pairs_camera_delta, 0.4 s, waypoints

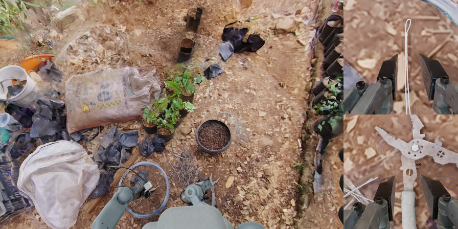R 225 468 1416, 35 14 92, 45 84 -30, 32. L -126 504 1429, 47 18 86, 58 67 -46, 25. Camera 1529, -2 -48 -88

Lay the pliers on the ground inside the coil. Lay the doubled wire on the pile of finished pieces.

R: position x=-1 y=+13 z=+24 rotation rx=-0.1 ry=+0.0 rz=+0.2 grip=-1 | L: position x=+2 y=+13 z=+23 rotation rx=+0.4 ry=-0.8 rz=-1.2 grip=-1
